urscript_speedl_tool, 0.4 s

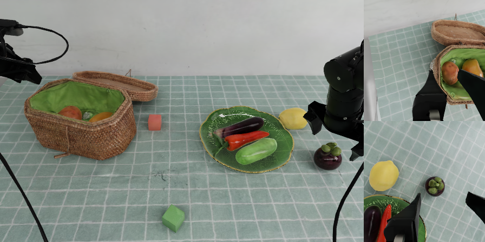R 359 416 389, 33 93 12, 47 -5 -88, 95. L -385 345 535, 15 84 52, 97 -1 -26, 51. Camera 517, 1 68 74, 100 -1 0

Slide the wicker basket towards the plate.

speedl(in_tool([-0.001, -0.010, 0.061, 0.01, 0.17, 0.32]), a=5) # right
rq_move(11) # right
speedl(in_tool([-0.041, -0.001, 0.067, -0.01, -0.01, 0.02]), a=5) # left
rq_move(147) # left
